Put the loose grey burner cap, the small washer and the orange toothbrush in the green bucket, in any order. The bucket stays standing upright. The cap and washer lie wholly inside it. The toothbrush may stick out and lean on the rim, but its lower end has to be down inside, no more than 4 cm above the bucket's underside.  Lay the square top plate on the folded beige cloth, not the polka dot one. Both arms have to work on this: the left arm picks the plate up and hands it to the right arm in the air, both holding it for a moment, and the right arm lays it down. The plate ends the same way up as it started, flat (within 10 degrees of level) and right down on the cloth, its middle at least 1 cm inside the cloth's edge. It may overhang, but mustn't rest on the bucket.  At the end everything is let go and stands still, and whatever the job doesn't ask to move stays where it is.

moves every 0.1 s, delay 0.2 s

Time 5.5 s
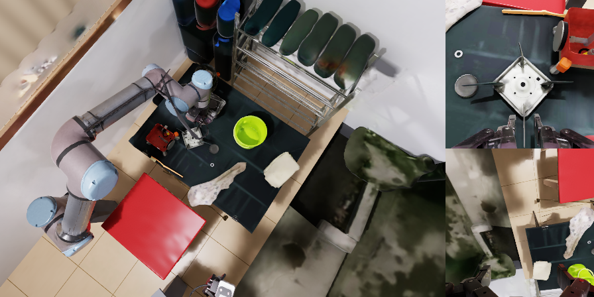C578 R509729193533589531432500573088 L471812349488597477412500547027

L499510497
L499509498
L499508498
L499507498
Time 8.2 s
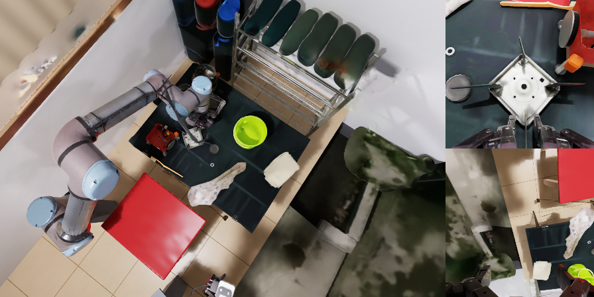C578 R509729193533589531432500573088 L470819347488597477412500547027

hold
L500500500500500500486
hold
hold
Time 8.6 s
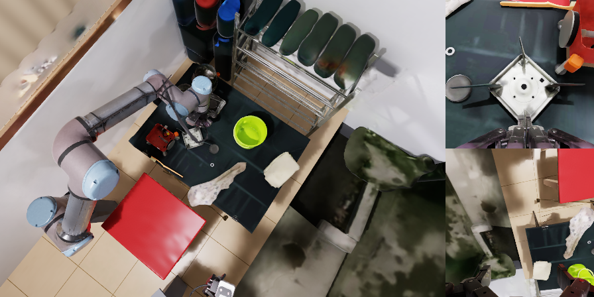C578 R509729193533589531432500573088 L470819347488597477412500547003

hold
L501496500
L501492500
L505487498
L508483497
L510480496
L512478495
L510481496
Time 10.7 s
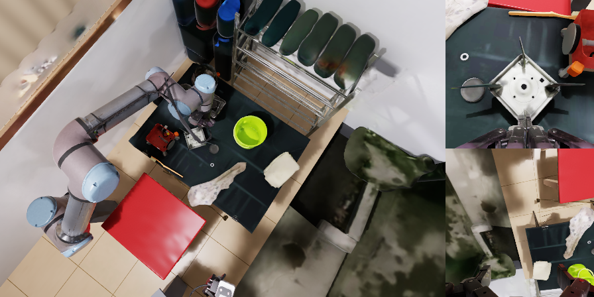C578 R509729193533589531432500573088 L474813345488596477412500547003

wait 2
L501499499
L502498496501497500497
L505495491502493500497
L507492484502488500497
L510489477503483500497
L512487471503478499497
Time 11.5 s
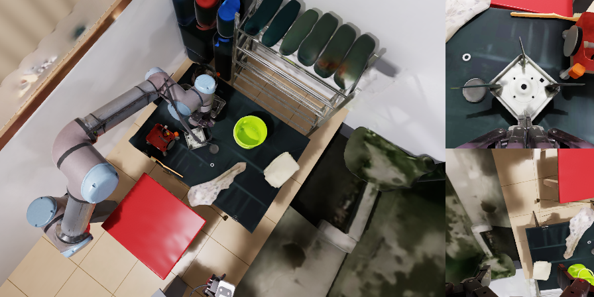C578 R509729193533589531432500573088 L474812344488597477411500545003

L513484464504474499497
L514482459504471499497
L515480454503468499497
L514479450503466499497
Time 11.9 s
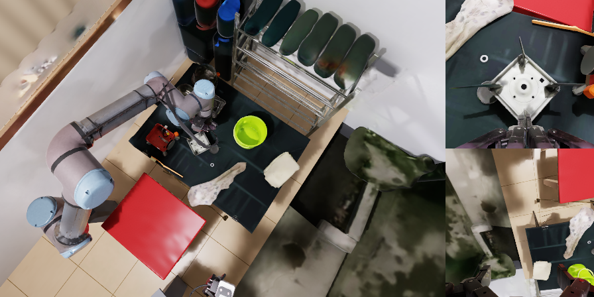C578 R509729193533589531432500573088 L477809337492597478404499529003

L514478447502464498497
L512478445501463498497
L511478444500463498497
L509478444499463498497
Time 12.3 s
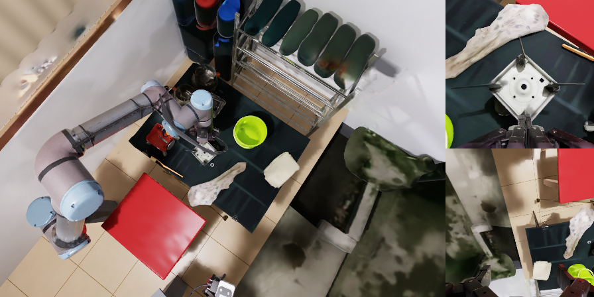C578 R509729193533589531432500573088 L480804325499598480400500502003

L507479445498465498497
L505481448497467498497
L504483452496470498497
L503485457496473499497
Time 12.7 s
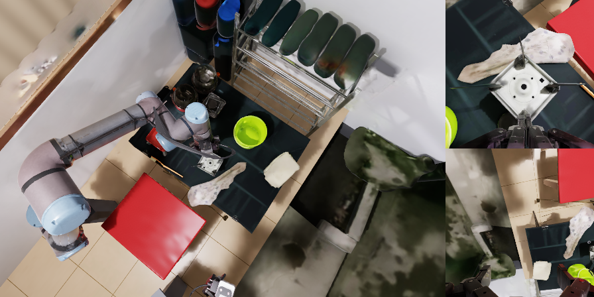C578 R509729193533589531432500573088 L483799312507598480404501471003

L502487462496477499497
L501489469497481499497
L500492478498486499497
L500495486499491500497
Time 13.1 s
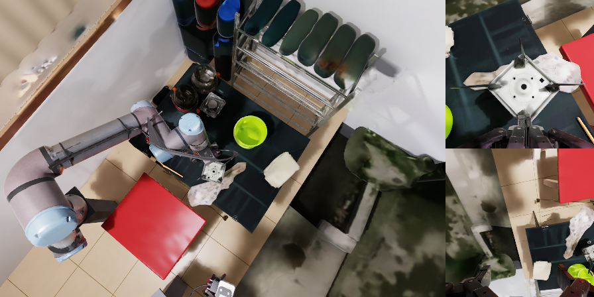C578 R509729193533589531432500573088 L483795301513597479414501450003

L500497492499495500497
L500499496
hold
hold
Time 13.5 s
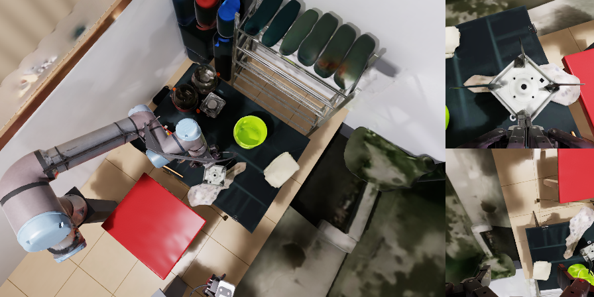C578 R509729193533589531432500573088 L483793297515597479419500442003

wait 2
R500501502
R500502507501502502500
R500505515502505505500
R501508526503509509500
R501512537505514513500
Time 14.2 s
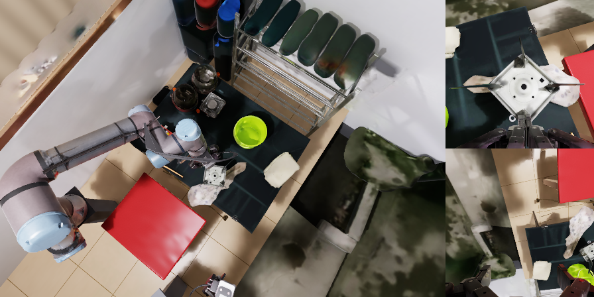C578 R509729193533589531432499574088 L483793297515597479419500441003

R501516548506518517500
R500521557506521520500
R500526565506525523500
R499531572506528526500
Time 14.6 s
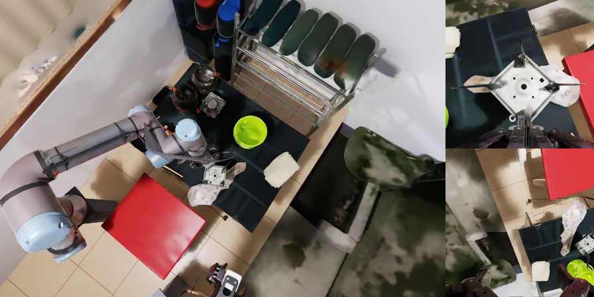C578 R510732201527591531441490580088 L483793297515597479419500441003

R498537578505531528500
R497542581504533530500
R496547584502535531500
R495552584501536531500
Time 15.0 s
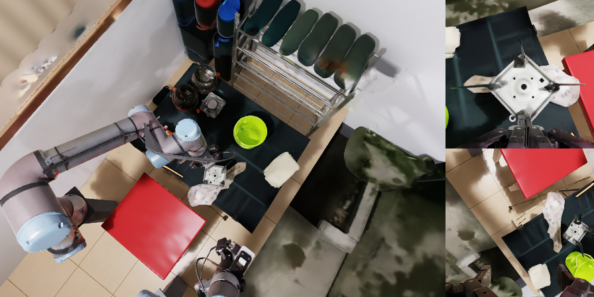C578 R509739218515594531464476590088 L483793297515597479419500441003

R494556584499537532500
R493559581497537532500
R492561578496537531500
R491562573494536530500
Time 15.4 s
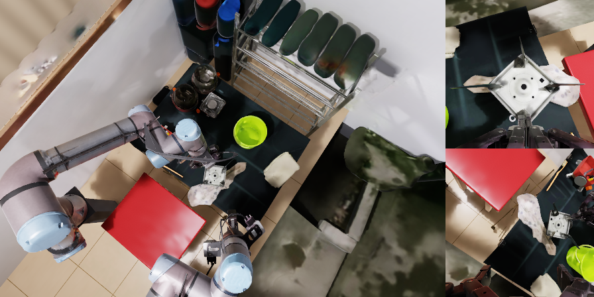C578 R508751238499595530499470595088 L483793297515597479419500441003

R491562568493534529500
R490560562492532527500
R490557555491529525500
R491552547492526522500
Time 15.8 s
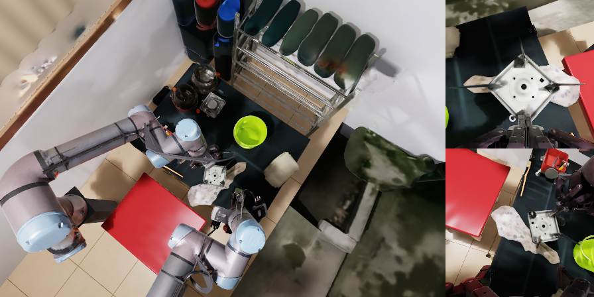C578 R507766256483594529535478591088 L483793297515597479419500441003

R492545539492522518500
R493537531493518515500
R495527522495513511500
R496517514497508507500
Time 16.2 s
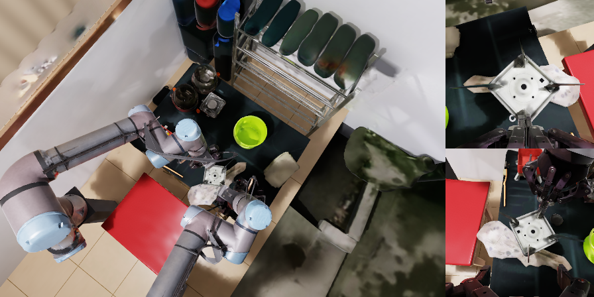C578 R504778268472592528557493582088 L483793297515597479419500441003

R498510508498505504500
R499505505499502502500
R499502503
R500501502
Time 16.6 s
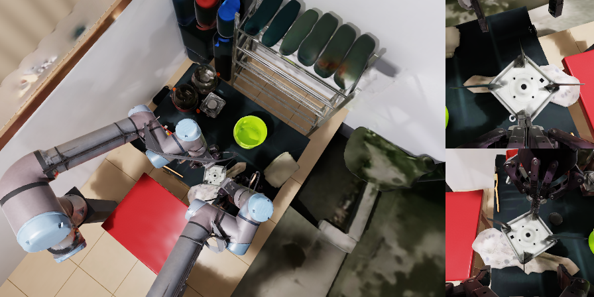C578 R503783272468591527564500577088 L483793297515597479419500441003

hold
hold
hold
R499504501500500500460
R498507502499500499460
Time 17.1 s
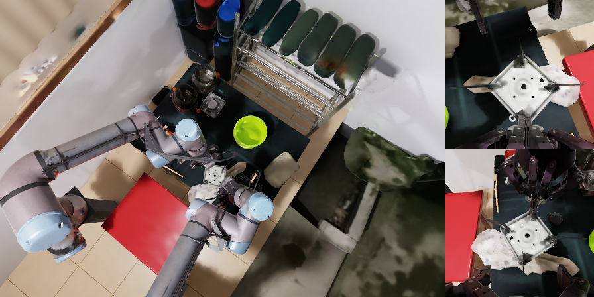C578 R503784272467591527565500576088 L483793297515597479419500441003

R497510502499500499460
R497511502
R497510501499501500460
R497509501499501500469
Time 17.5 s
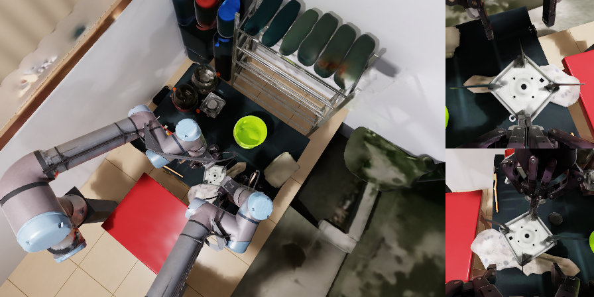C578 R503785273468591527564500576067 L483793297515597479419500441003

R497509501499500500481
R497509501499500500481
R497509502500500500490
R498508502
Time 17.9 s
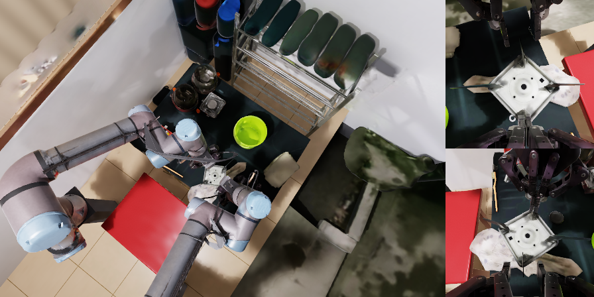C578 R502787273468591526565501576035 L483793297515597479419500441003

R498507501
R498507501
R498506501
R498506501
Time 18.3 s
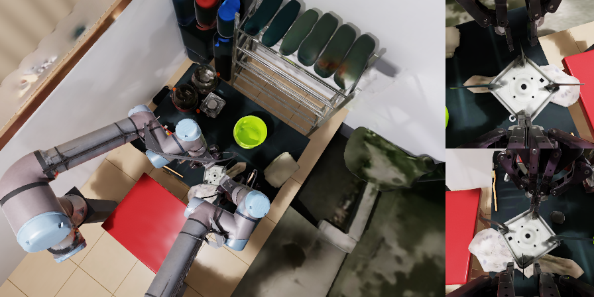C578 R502789273468591526565501576029 L483793297515597479419500441003

R498505501
R498505501
R498504501
R498504500
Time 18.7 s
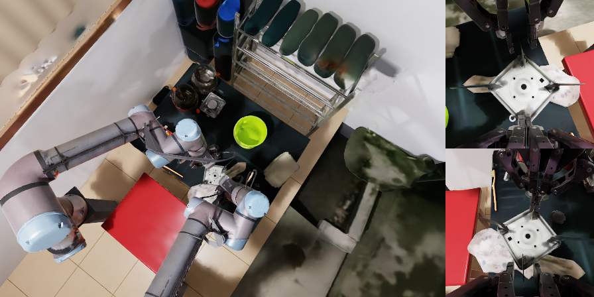C578 R501790274468591527565501576029 L483793297515597479419500441003

R498505500
R498505500
R498505501
R499505501
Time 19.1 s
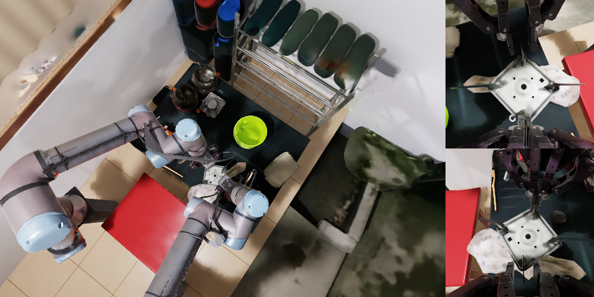C578 R501791274468591527565501576029 L483793297515597479419500441003

R499504501
R499504500500500500471
R499504500500500500471
R499503500500500500471
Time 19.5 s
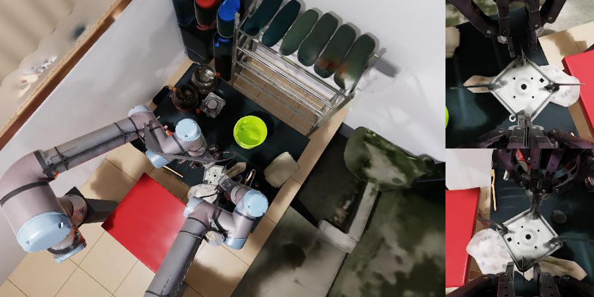C578 R501791274468591527565501576029 L483793297515597479419500441003

R499503500
R499502500499500500484
hold
hold
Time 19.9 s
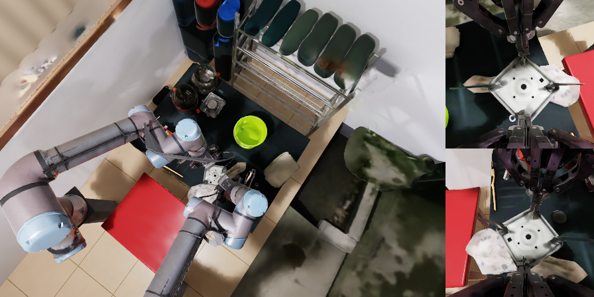C578 R501792274468591527565500576003 L483793297515597479419500441003

hold
hold
hold
hold
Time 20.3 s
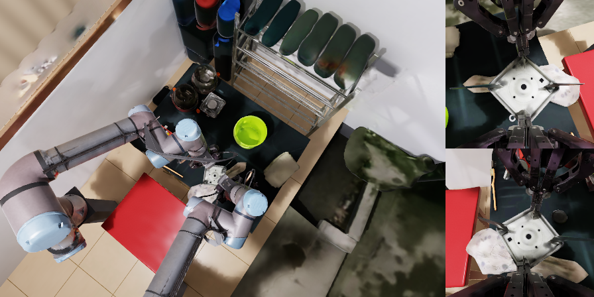C578 R501792274468591526565501576003 L483793297515597479419500441003

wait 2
L500499500500500500526
L500499500500500500526
L500499500500500500526
L500499500500500500526
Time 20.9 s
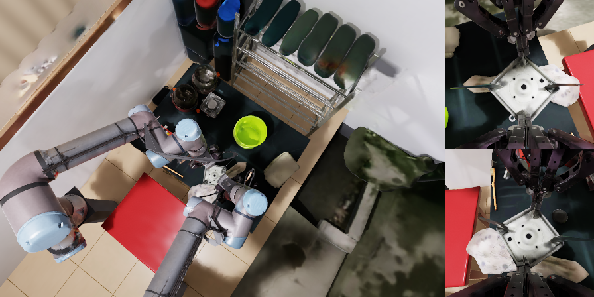C578 R501792274468591526565501576003 L483793297515597479419500441003

L499493502501500500540
L498488503500500500531
L497482504500500500531
L497484504500500500530
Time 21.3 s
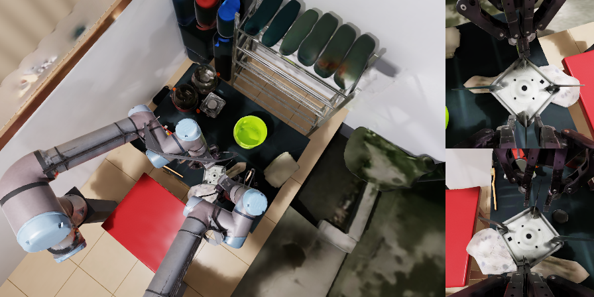C578 R500793274468591525565501576003 L483793297515597479419500441029

L496482505500500500516
L496481505
L496479505
L497482504
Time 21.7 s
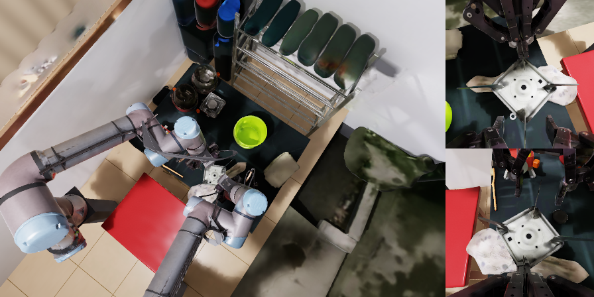C578 R500792274468591526565501576003 L483789297515597479419500442060

L498487503
L499492502
L499496501
L499498501
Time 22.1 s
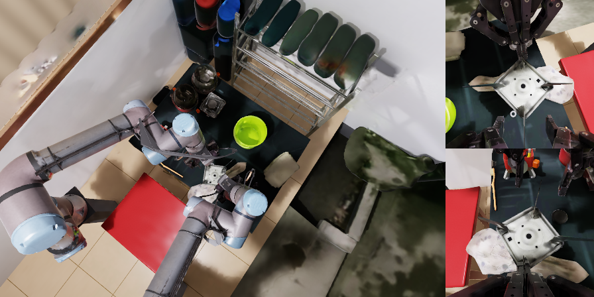C578 R501792274468591526565501576003 L482785298515597479419500442060

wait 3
L499498502501500500500
L497491506502502499500
L494480512504505497500
L490467519507509496500
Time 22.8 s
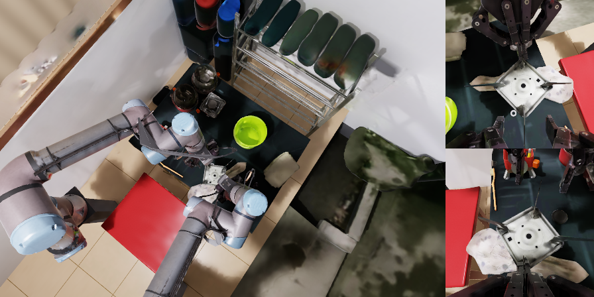C578 R501792274468591526565501576003 L482784299515597479419500442060

L485452527509513494500
L479438533512517493500
L473425539515521493500
L466414542517524493500
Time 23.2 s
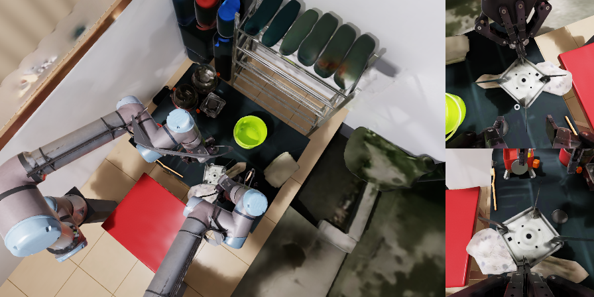C578 R501792274468591526565501576003 L480777303517597483415506447060

L458404543520526493500
L450397542522528494500
L442391540524529495500
L435388535525530496500
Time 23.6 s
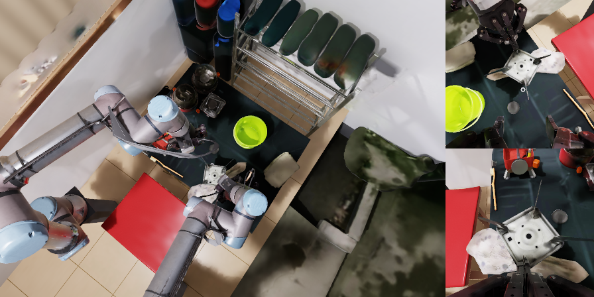C578 R501792274468591526565501576003 L472757313521597493408517466060

L448414525519523498500
L444414521520523499500
L440413516521524501500
L431407512523526502500
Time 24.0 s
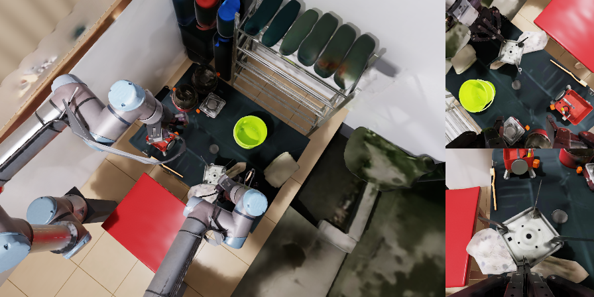C578 R501792274468591526565501576003 L458731322525597506404525492060

L424403508525527504500
L421404502525527505500
L421409496524525507500
L424417491523523508500
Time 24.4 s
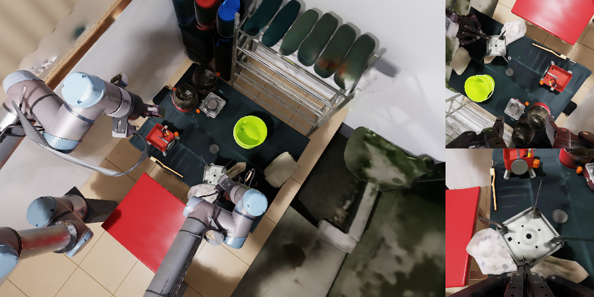C578 R501792274468591526565501576003 L443710325526595519404523517060

L429426487521521509500
L437436485518519509500
L446447485515516508500
L456458486512512507500
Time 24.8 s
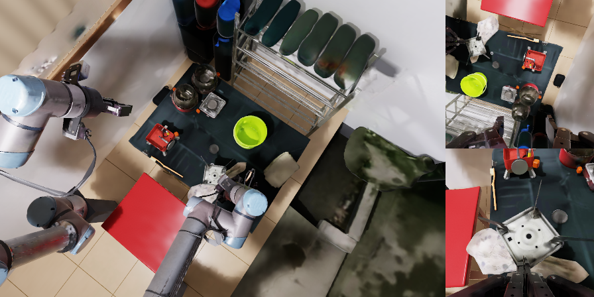C578 R501792274468591526565501576003 L424689324526591532409512540060

L468471490509509505500
L480482493506505503500
L489490496503503502500
L495495498
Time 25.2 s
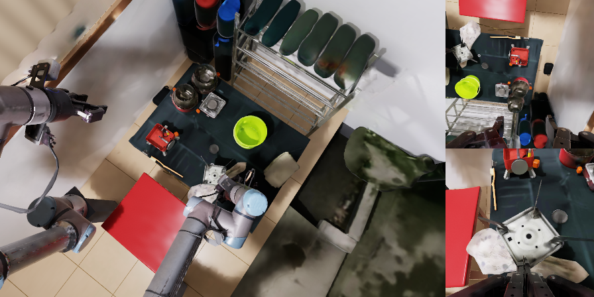C578 R501792274468591526565501576003 L413678321525589539414502551060

L498498499
hold
hold
hold
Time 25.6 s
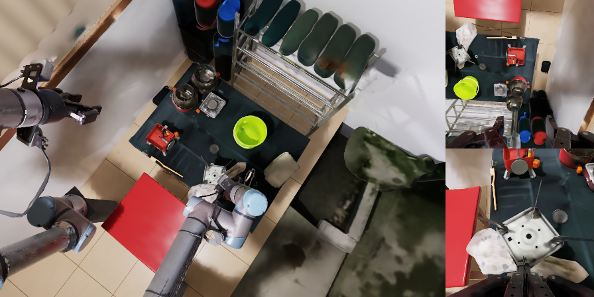C578 R501792274468591526565501576003 L411676320524588540415500552060

R504500502
R514500508
R531500516
R551500524
R571502530
R589505533
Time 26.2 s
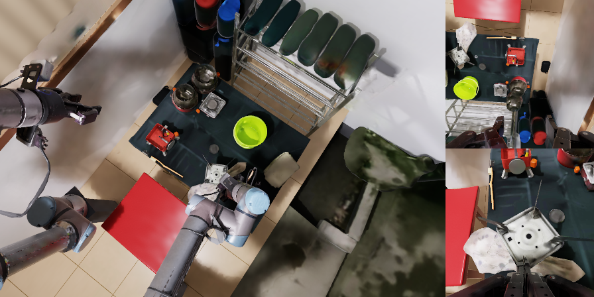C578 R504792276468591526565501576003 L411676320524588540415500552060

R604509532
R615513528
R621518521
R622522512
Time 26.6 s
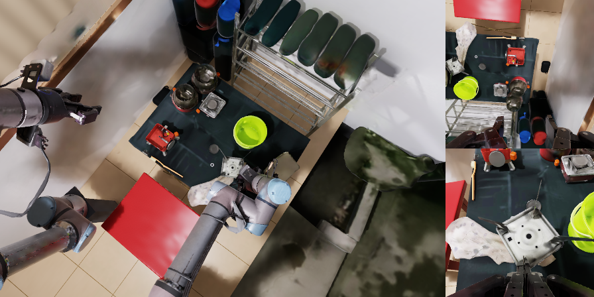C578 R523793284468591526565501576003 L411676320524588540415500552060

R618526503
R609527495
R596527489
R578524486
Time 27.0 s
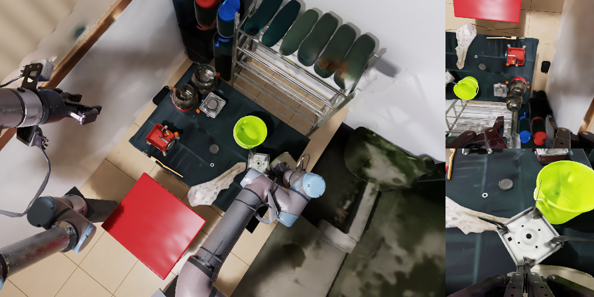C578 R552798288468591526565501576003 L411676320524588540415500552060

R557519487
R537513490
R521507494
R511504496
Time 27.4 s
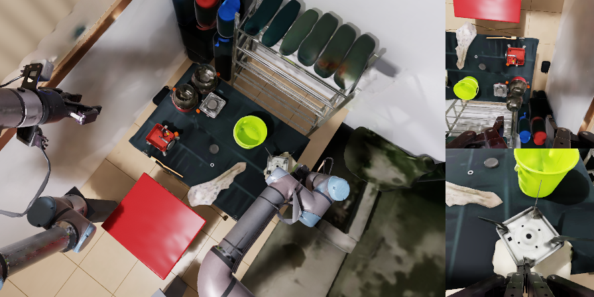C578 R572804286468591526565501576003 L411676320524588540415500552060

R505502498
R503501499
R502501499
hold
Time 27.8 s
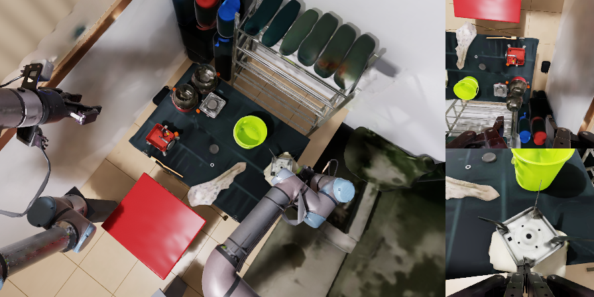C578 R576805285468591526565501576003 L411676320524588540415500552060

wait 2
R500506499
R500512499
R500518499
R500523499
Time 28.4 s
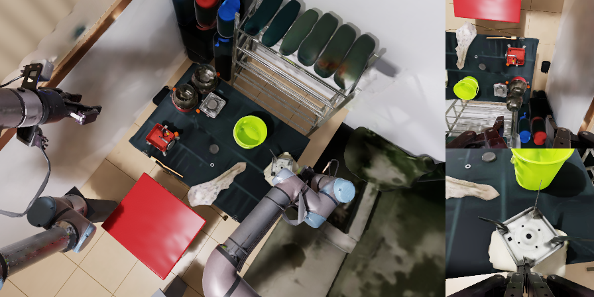C578 R576805285468591526565501576003 L411676320524588540415500552060

R500523500
R500521500
R499520500
R499517500
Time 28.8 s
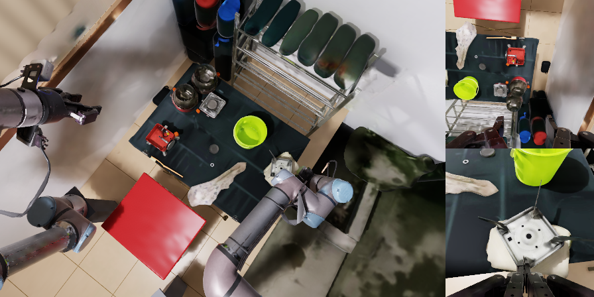C578 R576810284468591526565501576003 L411676320524588540415500552060

R499515500
R499511500
R499508500
R499505500
